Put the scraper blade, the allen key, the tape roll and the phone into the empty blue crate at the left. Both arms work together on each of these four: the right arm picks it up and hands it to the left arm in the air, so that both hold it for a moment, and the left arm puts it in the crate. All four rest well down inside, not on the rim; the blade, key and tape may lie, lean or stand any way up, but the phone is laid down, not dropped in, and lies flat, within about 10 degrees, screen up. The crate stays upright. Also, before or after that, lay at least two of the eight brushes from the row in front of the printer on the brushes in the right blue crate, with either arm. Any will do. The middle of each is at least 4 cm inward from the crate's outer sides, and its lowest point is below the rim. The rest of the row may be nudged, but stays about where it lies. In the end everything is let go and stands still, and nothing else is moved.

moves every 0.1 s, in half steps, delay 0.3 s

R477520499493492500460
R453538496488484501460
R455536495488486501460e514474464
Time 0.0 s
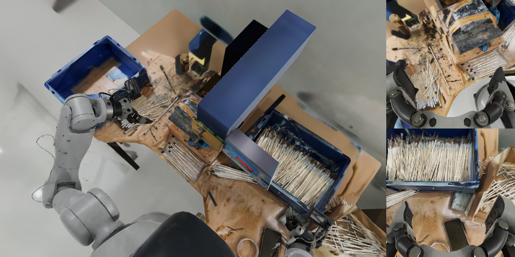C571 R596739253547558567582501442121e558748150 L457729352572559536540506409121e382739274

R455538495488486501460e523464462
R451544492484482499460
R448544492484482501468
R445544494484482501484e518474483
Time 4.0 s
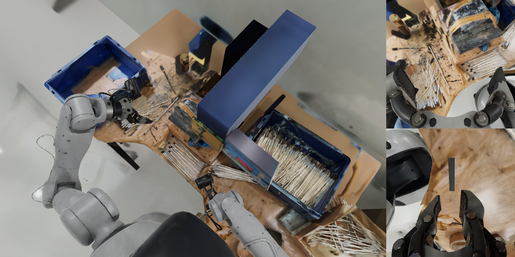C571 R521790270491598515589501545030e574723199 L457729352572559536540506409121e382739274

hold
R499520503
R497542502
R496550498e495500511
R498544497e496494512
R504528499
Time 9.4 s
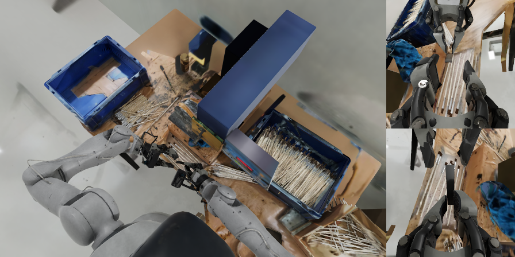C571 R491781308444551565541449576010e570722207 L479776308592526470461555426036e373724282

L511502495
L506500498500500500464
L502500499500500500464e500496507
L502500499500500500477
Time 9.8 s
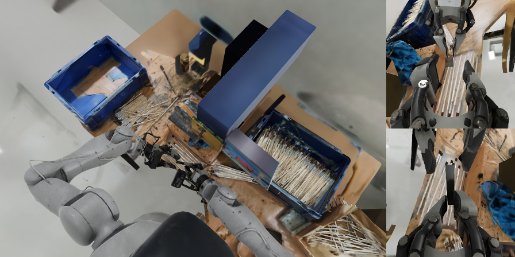C571 R491781308444551565541449576010e570722207 L481776307592526470461555426036e374725282

L501502497498502501490
L501500497500502500490
L501500497500500500490
hold
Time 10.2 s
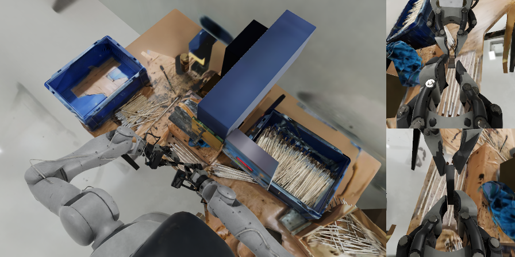C571 R490782307444552564541450576010e570722207 L482776307592526471461555426011e374725282

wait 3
R500498500500500500524
R500498500500500500524
R517488479497500499518 L477492516497496499490
R534476457 L453484537497492502490
R536478463496500498500 L456490538499492503490
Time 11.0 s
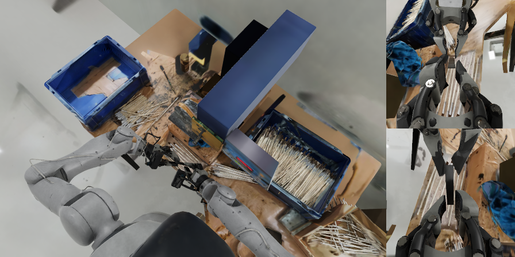C571 R491782307444551565541449576014e570722207 L482776307592526471461555426011e374725283

R539492458492502496500 L465492534495486503490
R545496449489500495500 L464490537492478506490
R547500448488500496500 L466490535495476506490
R549504447487502495500 L467492533493476505490
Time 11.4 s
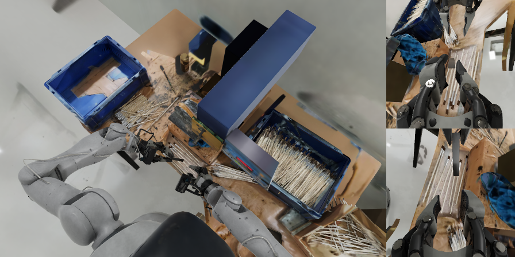C571 R496778301445554564541451577032e575718201 L475774312593526475464552423011e371721281

R548506443484502494500e523488448 L468492534491476504490
R546506447487502495500e521490449 L471492532492478506490
R548502450488502496500 L473490531493476505490
R548506443484502494500 L471490532493474505490
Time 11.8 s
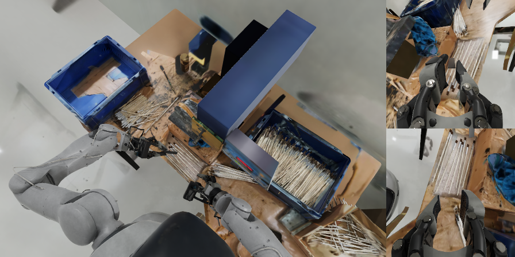C571 R505778291447561559540457581032e581714193 L469772319595528489476546415011e367719275

R549506447485502493500 L472492529492476506490e487486475
R546506447487500495500 L473490531493478505490e488482479
R549508444485502496500 L472492529492476506490
R547506448485502496500e508492451 L473492528492476506490
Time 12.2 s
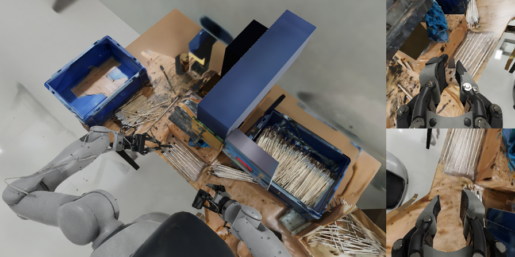C571 R514779280450568553540464584032e584711183 L463770325595532504490540409011e365718267

R546506447487502495500e506494452 L473490528493478505490
R547506445485504496500 L471488532493476505490e492486481
R545506445485502496500 L473490531493476505490e491484484
R547504448487502495500 L473494528492478506490
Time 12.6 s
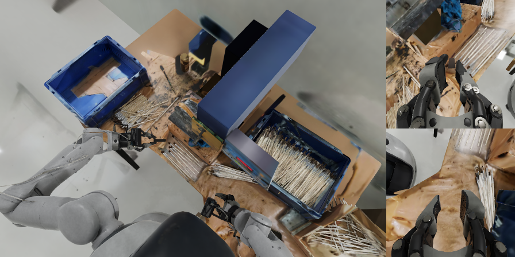C571 R523781270453575546540471587032e586708175 L458768330592536518505534406011e363716262

R549506444484502494500 L473492531492476506490
R546506447487502495500 L474490530493478505490
R544506448487502495500 L473488528493478505490
R548506443484502494500 L469490533492476506490
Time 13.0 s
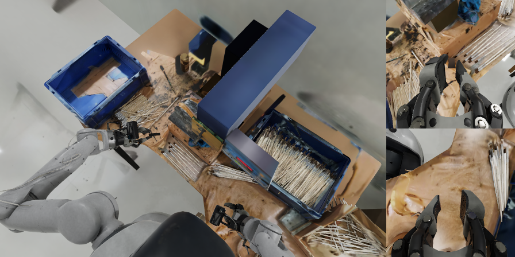C571 R531782261456580540540478589032e587705167 L454767336587540529518529406011e362714258

R547504448485502496500 L472490529492478506490
R544504448487502495500e493496461 L468488532492478506490
R547506445487502495500e493496461 L466486535492476506490
R543506449486502497500 L468488534492478506490
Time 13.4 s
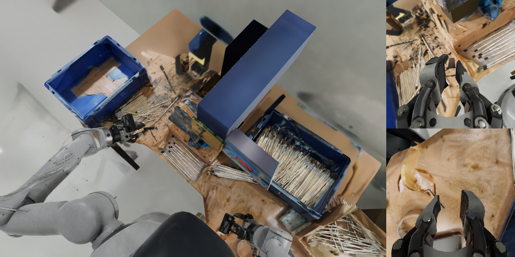C571 R541783250460586532541486590032e587702160 L449765342579546541533524409011e361713255

R546506447485502496500 L465486534492478506490
R549506444484504494500 L458484538490478507490
R547506448487504495500 L462484536490480507490
R527504472493502497500 L455484541490480510490
